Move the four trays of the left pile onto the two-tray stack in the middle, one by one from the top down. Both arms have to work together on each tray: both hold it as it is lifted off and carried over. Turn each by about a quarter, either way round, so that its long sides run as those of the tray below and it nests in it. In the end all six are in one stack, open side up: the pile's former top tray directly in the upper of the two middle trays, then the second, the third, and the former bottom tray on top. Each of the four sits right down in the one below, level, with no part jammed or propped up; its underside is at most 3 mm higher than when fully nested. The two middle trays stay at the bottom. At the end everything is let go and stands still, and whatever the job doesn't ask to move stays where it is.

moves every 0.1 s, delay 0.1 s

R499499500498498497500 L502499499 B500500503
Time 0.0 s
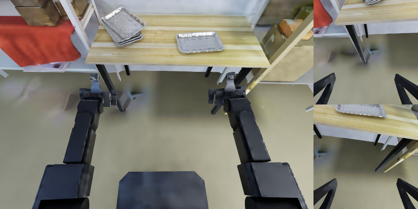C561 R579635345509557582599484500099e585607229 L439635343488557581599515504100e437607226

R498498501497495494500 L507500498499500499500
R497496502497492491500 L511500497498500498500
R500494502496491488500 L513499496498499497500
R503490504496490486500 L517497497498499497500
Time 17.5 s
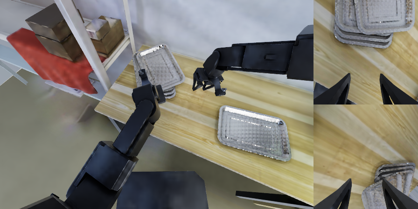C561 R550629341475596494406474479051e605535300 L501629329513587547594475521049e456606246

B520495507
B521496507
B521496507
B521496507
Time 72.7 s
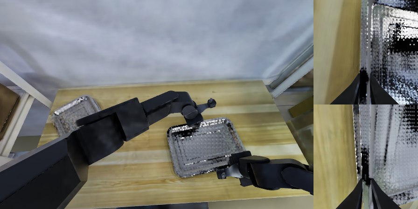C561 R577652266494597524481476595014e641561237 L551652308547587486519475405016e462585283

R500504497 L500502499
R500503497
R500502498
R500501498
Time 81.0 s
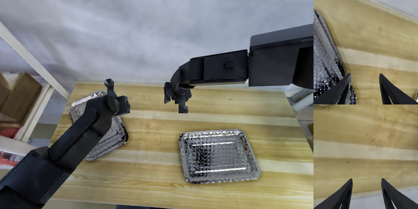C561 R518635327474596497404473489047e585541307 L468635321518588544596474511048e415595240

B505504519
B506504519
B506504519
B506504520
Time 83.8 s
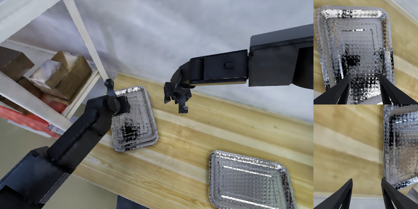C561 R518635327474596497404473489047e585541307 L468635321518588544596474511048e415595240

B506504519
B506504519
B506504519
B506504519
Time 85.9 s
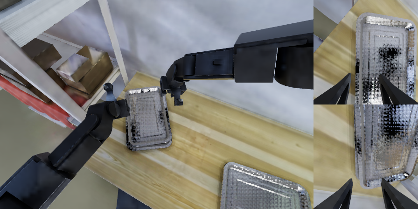C561 R513637339473596500405473486047e577542308 L467639320516586549596475513048e416596236

R496525512 L502522500502499500500
R495523510 L501525495
R497520505 L502524495
R500518502 L502519499
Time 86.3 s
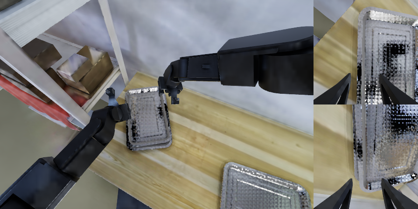C561 R512644344473596501405474485047e570546308 L467645320515584552596475512048e418598234

R501519498 L502517500
R498517496 L503515498
R496511497 L502511498
R495509497 L503510498
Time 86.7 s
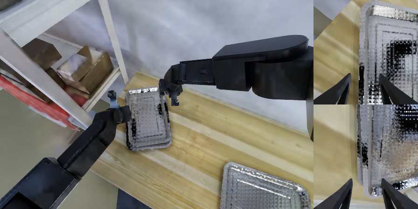C561 R513650344474597501404474486047e567550307 L467650321515584552596476513048e419598234

R497510498 L504510498
R497512496 L504511498
R497512496 L503512498
R496510496 L503511498
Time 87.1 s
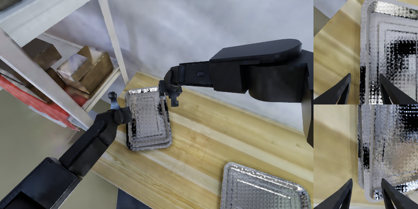C561 R513652345474597501404474486047e566551307 L467653321515584552596476513048e419599234

R496507496 L503508497
R496505496 L504504498
R496504496 L504503498
R496503496 L504503498
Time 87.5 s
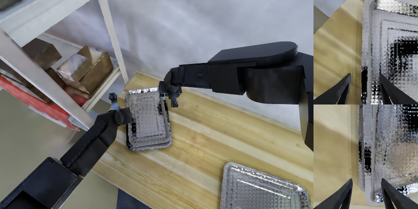C561 R513654345474597501404474486047e565553306 L466654321514585551596476513048e420599234

R495503495 L504503498
R495503495 L504503498
R496503496 L503502498
R498501498 L501501499
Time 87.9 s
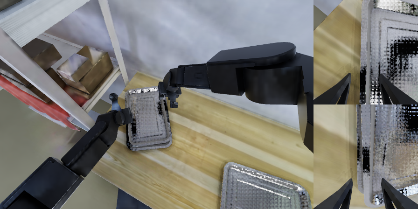C561 R512654344474597501404474485047e564553306 L467655321515585551596475513048e420599234

hold
hold
hold
R500502501501500500486 L502502500500500500486
R500504501501500500486 L502505500500500500486
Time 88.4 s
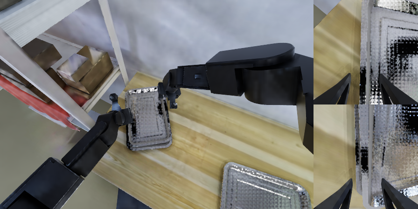C561 R512654344474597501404474485044e564553306 L467655321515585551596475513044e421599233

R499505499500500500482 L502505500500500500482
R498504499500500500490 L500503500500500500490
R498502499500500500490 L500502500500501500490
R499502500500500500495
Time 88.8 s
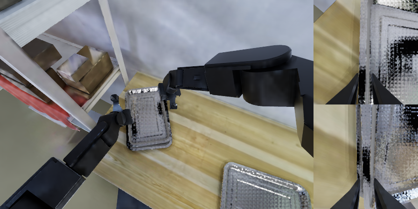C561 R512656344474597501404475485021e563554306 L468657321515585551596475513021e421600234

R499502500500500500480 L499501500500500501481
R499501499500500500483 L500500500500500501484
R499495498499500500487 L500493500499500500485
R499488498498500500487 L500485501499500500485
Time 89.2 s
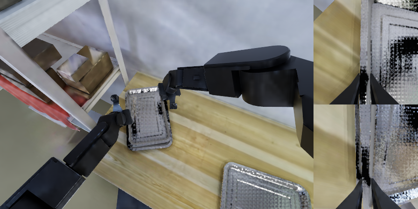C561 R511656344474597501405475485014e563554306 L468657321515585551596475513016e421600234

R501477500497500500487 L500474502498500500485
R500468502497500501490 L501464505499501500490
R499466505498500502490 L500463507
R499468506498500502490 L499466509502502501490
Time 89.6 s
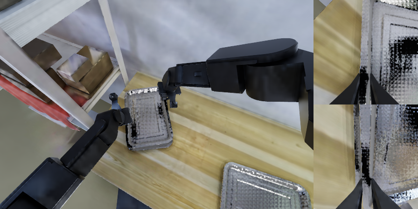C561 R511651342477597497404476485014e564551307 L468651318516588544595474517016e420599234

R500480504 L500478507502502501490
R501488504 L500486508503502502490
R502492503 L500491506503502502490
R501492503 L501491506503502501490
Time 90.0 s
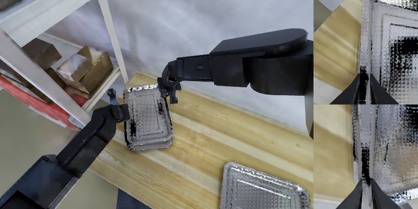C561 R511646343477597495404476485014e566547308 L468646318516588544595474517016e419598235

R501492503 L500492505502502501490
R501492503 L500492505502502501490
R501493503 L499492506502501501490
R500495502 L499495504
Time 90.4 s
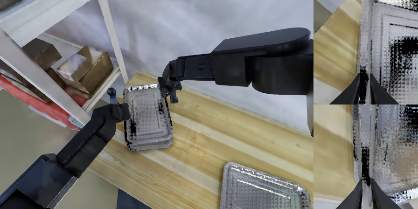C561 R512645343476597495404475486014e566546308 L468645319516588544595474516016e418598236

L499498502
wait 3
B500499494
B499498488
B497498484
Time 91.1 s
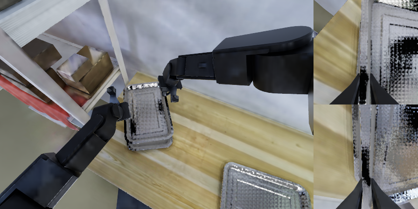C561 R512644344475597495404475486014e567546308 L468644320516588545596475515016e418598237

B496497481
B495496480
B495496480
B494496480
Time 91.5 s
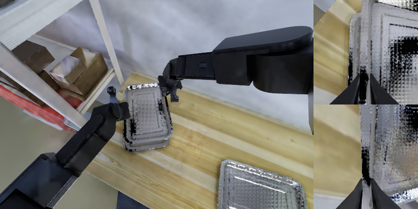C561 R512644344475597495404475486014e567546308 L468644320516588545596475515016e418597236

B494497480
B494497480
B494497480
B494496481
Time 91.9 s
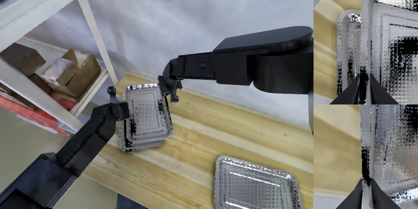C561 R512644344475597495404475486014e567546309 L468644320516588545596475515016e418597236

B494496481
B494496481
B494496480
B494497480
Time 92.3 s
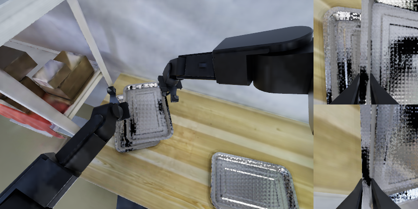C561 R512644344475597495404475486014e567546308 L468644320516588545596475515016e418597237

B494497480
B494497480
B494496481
B494496481
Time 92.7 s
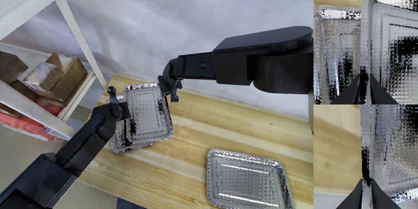C561 R512644344475597495404475486014e567546308 L468644320516588545596475515016e418597237

B493496480
B493496480
B493496480
B494496480
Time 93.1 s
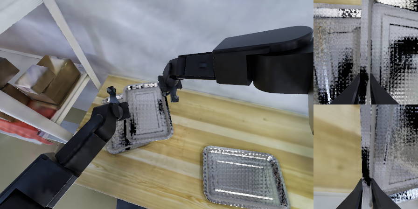C561 R512644344475597495404475486014e567546309 L468644320516588545596475515016e418597237

B494496480
B494496481
B494496481
B494496481
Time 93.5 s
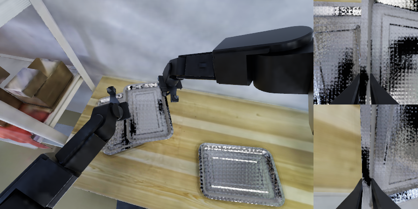C561 R512644344475597495404475486014e567546309 L468644320516588545596475515016e418597237

B494497480
B494497480
B494496480
B494496480
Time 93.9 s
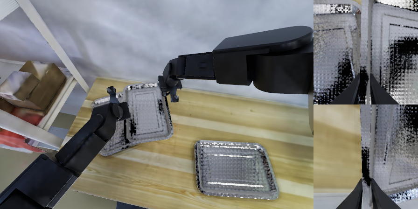C561 R512644344475597495404475486014e567546309 L468644320516588545596475515016e418597237

B494496480
B494496480
B494496480
B494496481
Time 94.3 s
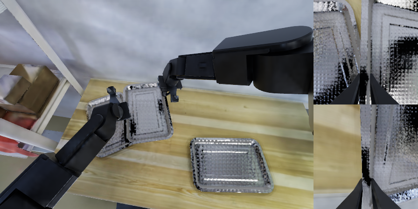C561 R512644344475597495404475486014e567546309 L468644320516588545596475515016e418597237

B494496481
B494496481
B494496480
B494496480
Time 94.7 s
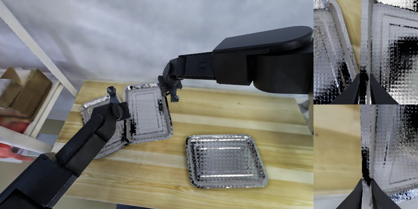C561 R512644344475597495404475486014e567546308 L468644320516588545596475515016e418597237

B494496480
B494496480
B494496480
B494496481
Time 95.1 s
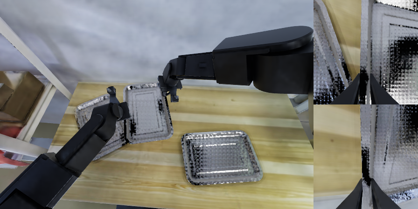C561 R512644344475597495404475486014e567546309 L468644320516588545596475515016e418597237

B494496481
B494496481
B494496480
B494496480
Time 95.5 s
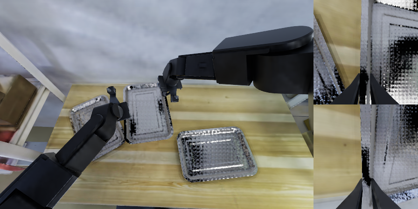C561 R512644344475597495404475486014e567546308 L468644320516588545596475515016e418597237

B494496480
B494496480
B494496480
B494496480
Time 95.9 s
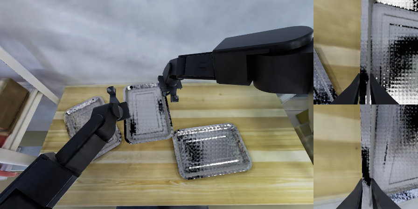C561 R512644344475597495404475486014e567546309 L468644320516588545596475515016e418597237

B494496480
B496496486
B497497492
hold
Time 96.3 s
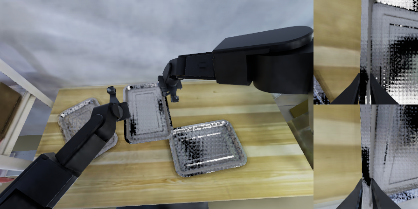C561 R512644344475597495404475486014e567546309 L468644320516588545596475515016e418597236

hold
hold
hold
R507500495500503500490 L504499499500503500490
R514500490500507500490 L509500499500507500490
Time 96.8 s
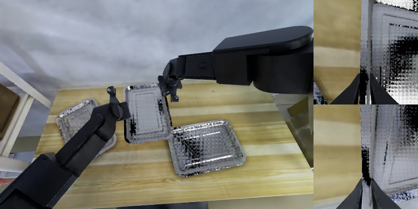C561 R512644343475597496404475486014e568546308 L468644320516588545596475515016e418597237

R522500482500510500490 L515500499501510500490
R527501478500512500490 L519501498500513500490
R519501484499508501490 L513502496499508500490
R518503481498508501490 L514503496499508500490
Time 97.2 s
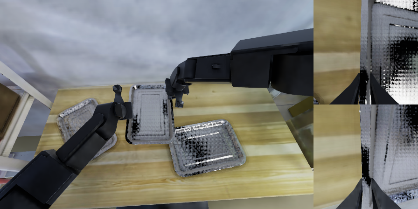C561 R520643338475597500403475499014e579546307 L473644321522587544597475501016e417596239

R524503478499512500490 L518503496499512500490
R521503479498510501490 L517502496499510500490
R521503479499509501490 L517503495499510500490
R524503476500512501490 L520503496499512500490
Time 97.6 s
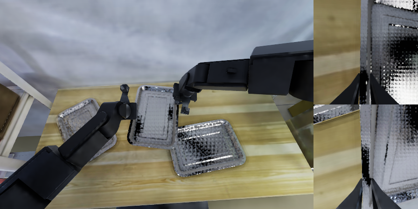C561 R528644331475597504404475512014e590548303 L479644320527587541596475488016e417595243

R520503479499510501490 L518503496499509500490
R520503478498510501490 L518504495498509500490
R523502475499513500490 L521504495498512500490
R520502480499510500490 L519504496499509499490
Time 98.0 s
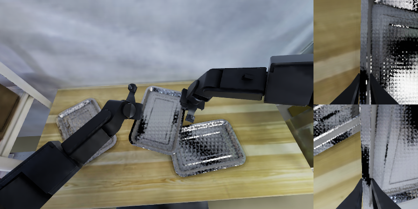C561 R535644324476597508407474527014e601551297 L486644320533587536593476473016e418594246

R520503479498509500490 L521505495498509499490
R523503475499513500490 L524505496498512500490
R520503480499510501490 L520504496499509500490
R520503478498509500490 L522505494498509499490
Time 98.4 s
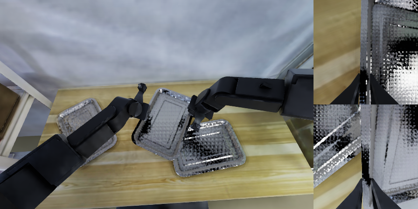C561 R543644316477597511412474540014e611555289 L493644320538587531588476460016e419593252

R522503475499513500490 L525505495499512500490
R518503480499510500490 L520505495499509500490
R520503478499510500490 L523506493498509500490
R521503474499513500490 L526505495499512500490e516502511
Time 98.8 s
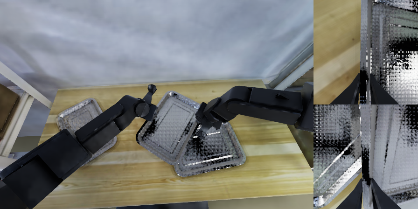C561 R550645308479597514419474552014e619557281 L501645319542587525582476448016e423593256

R518504479499509500490 L522505495498509500490e515503508
R518504479499509500490 L523506494498509500490
R520503475500514500490 L526505495500513500490
R525504468499516500490 L535506492499515500490
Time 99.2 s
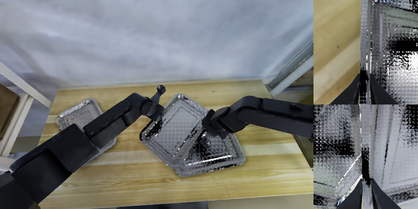C561 R556646300481597517428474564014e626560272 L510645318545587518572476436016e427593261

R526505467498515500490 L537507490498515500490
R523504469499515500490 L536507491499515500490
R522503469499516499490e517501465 L535506491499515500490
R521504469498516499490e515500466 L536507489498515501490
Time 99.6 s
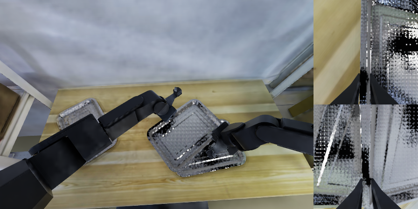C561 R564647288485596521444474579014e633560259 L523646316548587508556476421016e436591269

R521505469498515500490 L536508488498514501490
R521504471499515499490 L537507488499514500490
R519503471499515499490 L536506488499514500490
R512503482499509500490 L522505492498508501490
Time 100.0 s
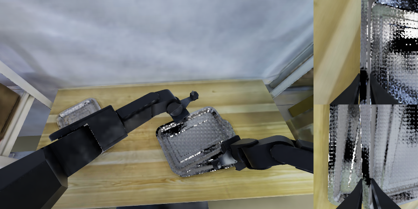C561 R571649276489597523463474589014e638560248 L537648313548588497538476411016e447589276

R511502486499507499490 L520505493499506500490
R510502485499508499490 L520504492499508500490
R511502483499508500490 L521504491499508500490
R509501489499505499490 L515503493499504500490
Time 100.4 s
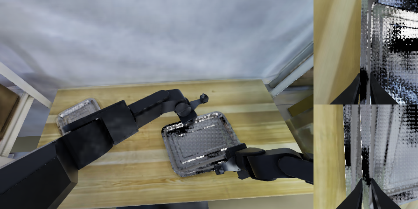C561 R574649271492597524473474593014e640560243 L545649311547588491528475407016e454587280

R507503491499504499490 L511504494499503500490
R506504491499504500490 L511505494499504500490
R507504491499504499490 L512505494499504500490
R508504493499504499490 L511504494500503500490
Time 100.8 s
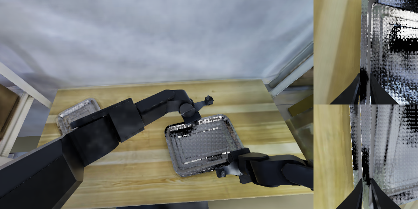C561 R575650268493597525478474594014e641559241 L548650310547587488522475406016e459586282

R506506494 L508506495
R506508496 L506508495
R505510497 L504509496
R504509497 L503509497
